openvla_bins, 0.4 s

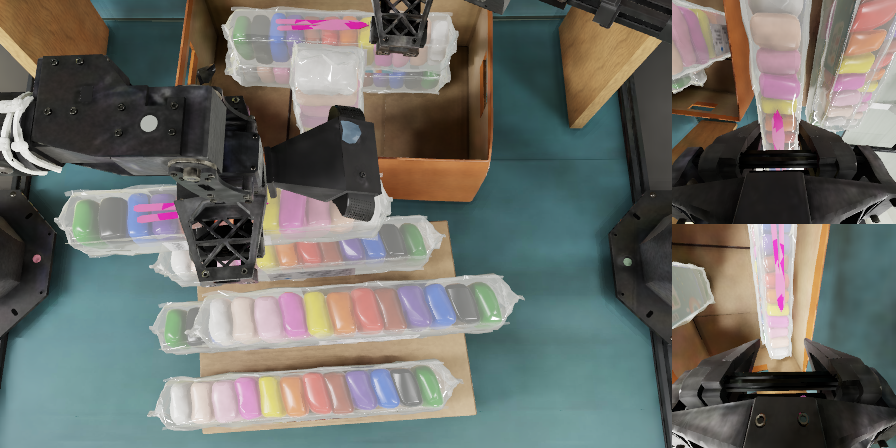R 68 -256 701, -1 0 100, 5 -100 0, 64. L -96 -10 562, -5 22 97, 8 97 -22, 39. Camera 795, -1 -27 -96

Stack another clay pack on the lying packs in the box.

143 150 108 126 126 128 254 93 118 130 132 122 126 0
